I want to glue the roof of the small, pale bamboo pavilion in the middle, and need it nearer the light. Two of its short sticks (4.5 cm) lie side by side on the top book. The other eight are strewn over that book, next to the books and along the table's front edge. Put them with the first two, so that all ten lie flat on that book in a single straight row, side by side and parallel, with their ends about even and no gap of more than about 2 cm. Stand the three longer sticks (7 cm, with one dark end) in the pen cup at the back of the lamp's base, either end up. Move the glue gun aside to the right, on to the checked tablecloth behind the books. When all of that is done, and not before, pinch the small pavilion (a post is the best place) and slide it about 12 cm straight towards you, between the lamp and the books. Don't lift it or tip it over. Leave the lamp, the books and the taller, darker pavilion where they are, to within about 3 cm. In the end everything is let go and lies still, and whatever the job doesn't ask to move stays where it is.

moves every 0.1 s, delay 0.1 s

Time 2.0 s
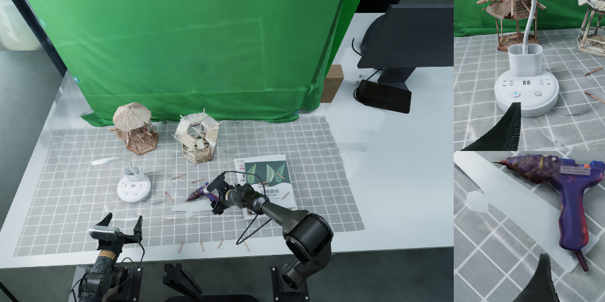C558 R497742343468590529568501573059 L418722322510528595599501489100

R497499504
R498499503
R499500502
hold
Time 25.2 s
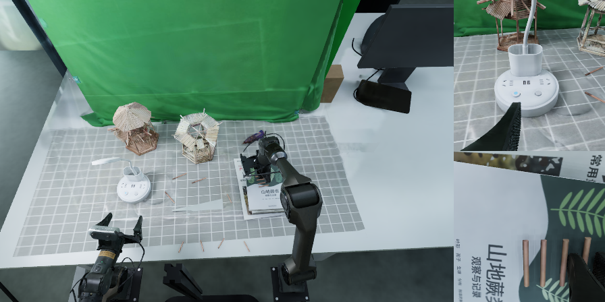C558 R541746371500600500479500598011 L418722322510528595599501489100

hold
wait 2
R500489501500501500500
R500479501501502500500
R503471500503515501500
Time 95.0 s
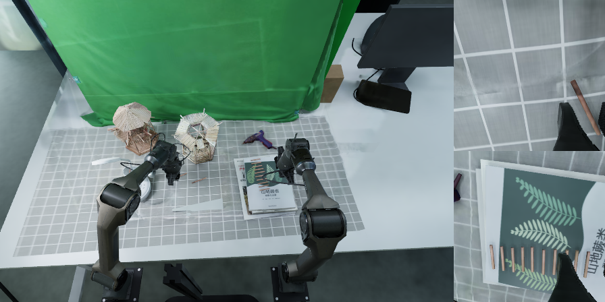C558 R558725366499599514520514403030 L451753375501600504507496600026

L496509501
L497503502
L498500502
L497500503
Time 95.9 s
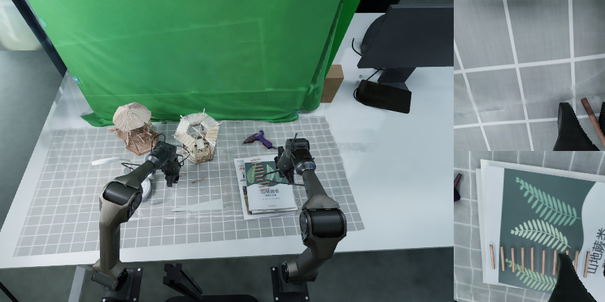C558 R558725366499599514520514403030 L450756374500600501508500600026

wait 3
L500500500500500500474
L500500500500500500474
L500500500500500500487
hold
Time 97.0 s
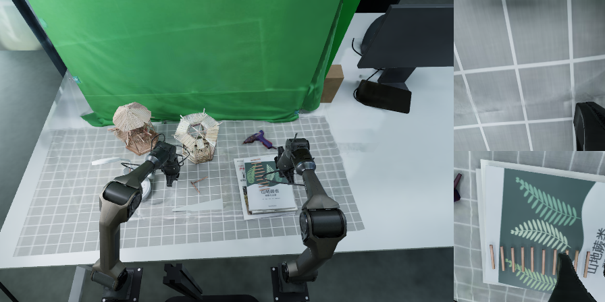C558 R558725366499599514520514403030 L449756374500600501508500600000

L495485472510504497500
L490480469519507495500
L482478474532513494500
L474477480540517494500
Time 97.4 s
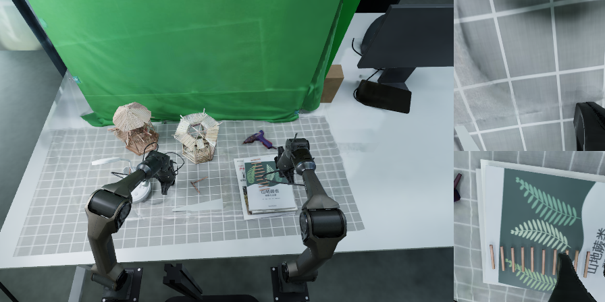C558 R558725366499599514520514403030 L445751364504599515511484598000

L465474486546520498500
L459470489549520502500
L456465490550519509500
L457461489550518514500
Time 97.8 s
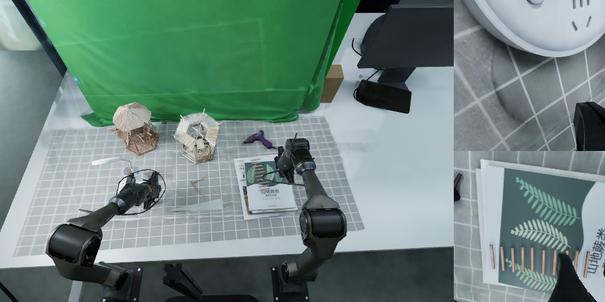C558 R558725366499599514520514403030 L434745358512583554527445579000

L458458489548515522500
L459455490546511527500
L462453494542508534500
L465452498539506539500
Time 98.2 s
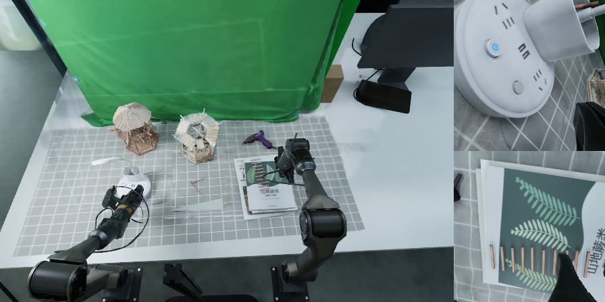C558 R558725366499599514520514403030 L418732353507545589557425534000

L469454509532504544500
L470457517527502547500
L476470533519502548500
L479480546513502548500
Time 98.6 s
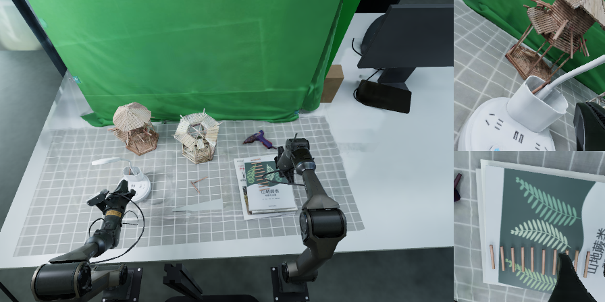C558 R558725366499599514520514403030 L407720358495518598588455513000

L488489547508502538500
L494496541505502528500
L499499525503502516500
L500498513502501507500
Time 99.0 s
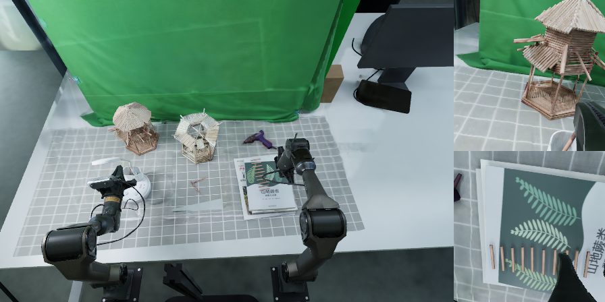C558 R558725366499599514520514403030 L404719370493511599599487508000

L501497505502501502500
L501497503
L501497503
L501496502
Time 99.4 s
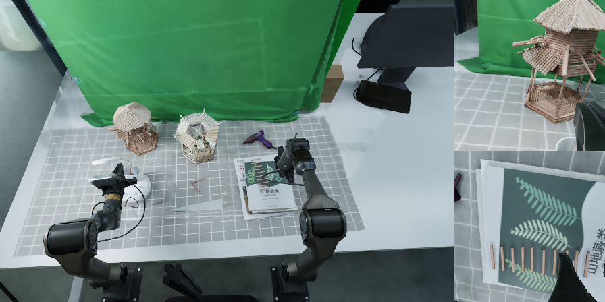C558 R558725366499599514520514403030 L404719372493510599599491508000

L502497502
L502498501
hold
hold
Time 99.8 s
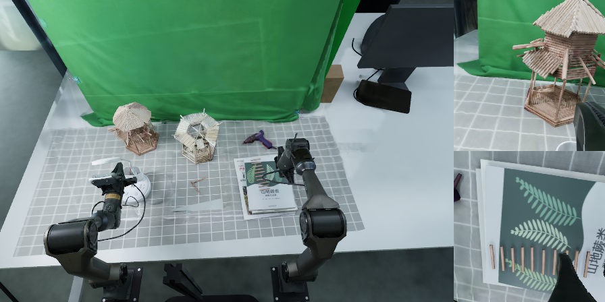C558 R558725366499599514520514403030 L404718372493509599599491508000

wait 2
L503501490499501507514
L505502480498502513506
L512509469494505525500
L520515464491509533500
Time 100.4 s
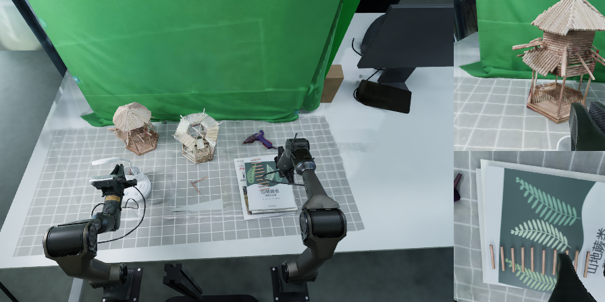C558 R558725366499599514520514403030 L404718369493510599600499507006

L529524470486514539505
L534533478482518541505
L537539487479521541506
L538541491478523540500
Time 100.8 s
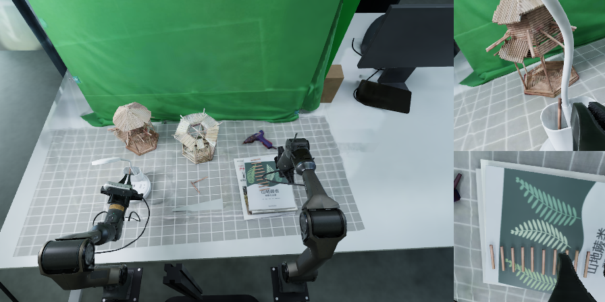C558 R558725366499599514520514403030 L415726361505525597589543484007

L539539496479525539505
L539535500480527537500
L540533501481528536500
L540534501480529535500
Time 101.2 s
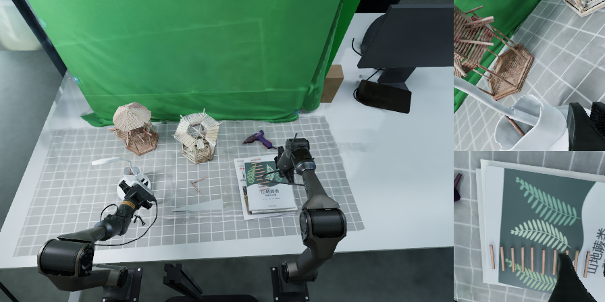C558 R558725366499599514520514403030 L428737361518549585555567450011

L540532499479531535506
L539529498479531534506
L538524497479533532506
L539521495479534531500
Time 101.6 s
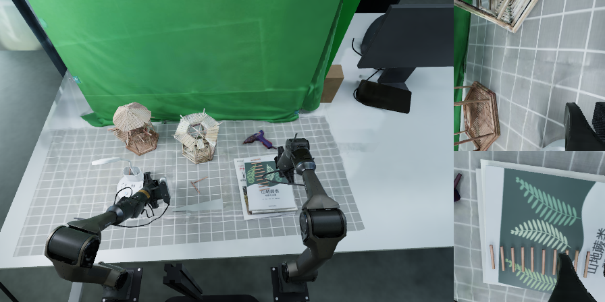C558 R558725366499599514520514403030 L440744363522570568511567427017

L538515494478534529500
L538511493478535529500
L536505493477537528500
L535500493476538527500
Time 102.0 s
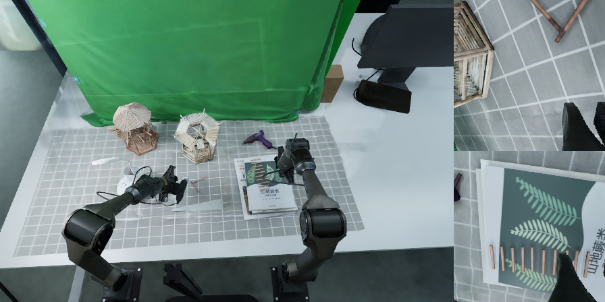C558 R558725366499599514520514403030 L454747365520588543463547420019

L531495496477535524500
L528492498477532520500
L521495500482522514500
L515499500486514509500
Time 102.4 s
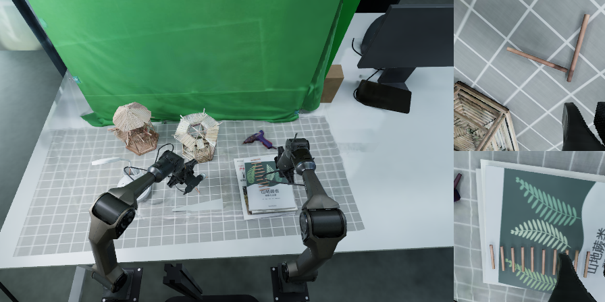C558 R558725366499599514520514403030 L466744369508598516424516437019

L507503495490506505500
L502503492493503503500
L500502490495501502500
L499501490496501501500
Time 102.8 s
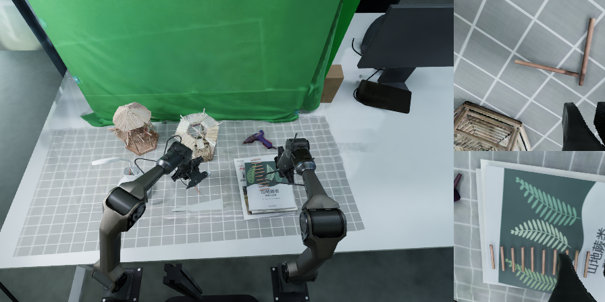C558 R558725366499599514520514403030 L468745370505599511420510440019

L500500490496501501500
L499500491496501501500
L499500492497500501500
L500500495
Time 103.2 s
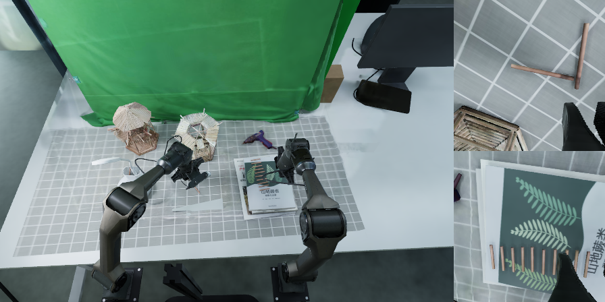C558 R558725366499599514520514403030 L468745369504600508420508441019

L500500497
hold
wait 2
L505505492498500501500
L511511485496500502500
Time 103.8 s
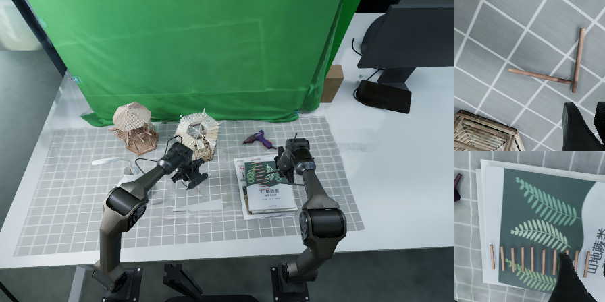C558 R558725366499599514520514403030 L468745368504600507420507441019

L517521477495500503500
L520530472493499504500
L514532479495499503500
L508530490497499502500
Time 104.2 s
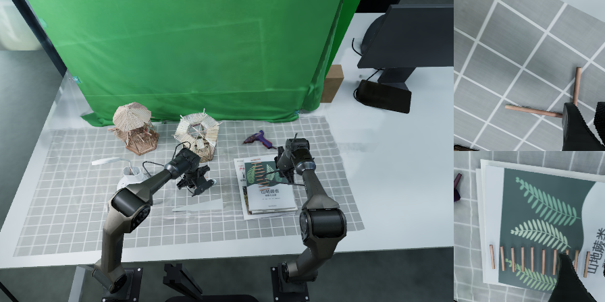C558 R558725366499599514520514403030 L474750360501600502419502441019

L503521499
L502513504
L502508504
L501505503
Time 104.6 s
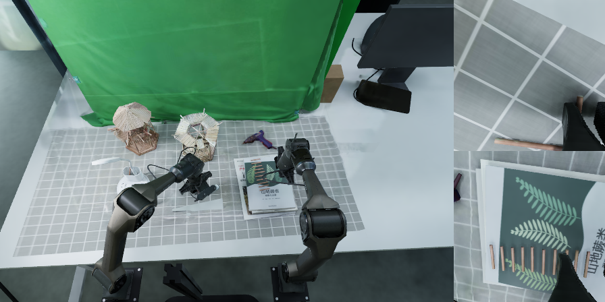C558 R558725366499599514520514403030 L474756358499600499419498441019

L501504503
L501504503
L501504503
L501504503
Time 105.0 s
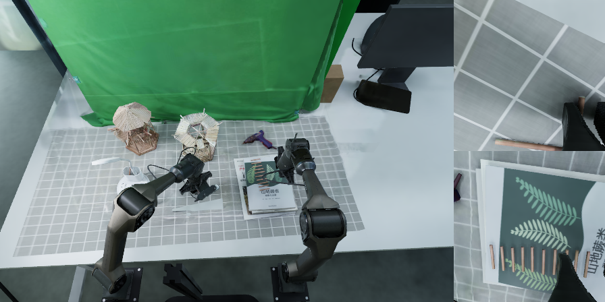C558 R558725366499599514520514403030 L474756358499600499419499441019

L500503502
hold
hold
hold
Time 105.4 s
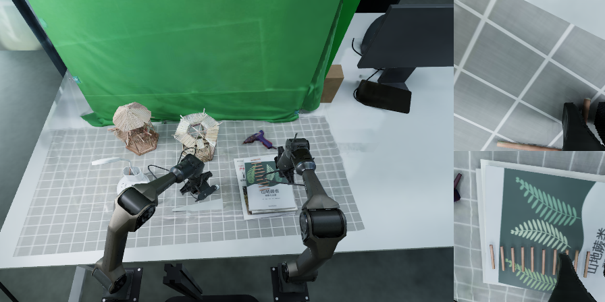C558 R558725366499599514520514403030 L475757359500600500419499441019

hold
L500500500500500500481
L500500500500500500481
L500500500500500500493
hold
